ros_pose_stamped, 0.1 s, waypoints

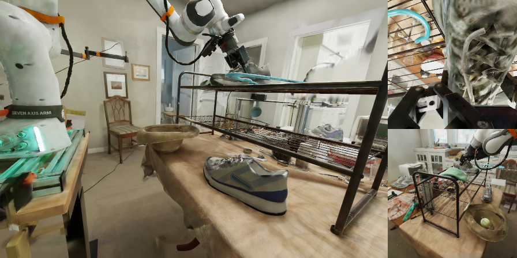R 709 -147 380, 57 -20 -80, 32 95 -1, 69. Camera 190 -673 275, 47 86 -21, 88 -47 5
pose: {position: {x: 0.7091, y: -0.1470, z: 0.3799}, orientation: {x: 0.152, y: 0.936, z: -0.055, w: 0.313}}
gripper: {position: 0.0690}

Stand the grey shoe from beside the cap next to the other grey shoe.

pose: {position: {x: 0.7106, y: -0.1479, z: 0.3799}, orientation: {x: 0.153, y: 0.933, z: -0.053, w: 0.322}}
gripper: {position: 0.0292}
